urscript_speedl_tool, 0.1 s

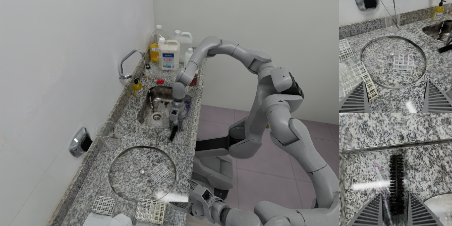R 40 977 704, -5 98 -19, -95 1 31, 50. L 51 834 252, -58 64 51, 66 0 75, 118. Camera 1153, 0 75 66, 100 0 0

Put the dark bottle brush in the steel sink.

speedl(in_tool([0.005, 0.001, -0.002, 0.01, 0.04, 0.00]), a=5) # right
rq_move(159) # right
speedl(in_tool([0.000, 0.000, 0.000, 0.00, 0.00, 0.00]), a=5) # left
rq_move(0) # left
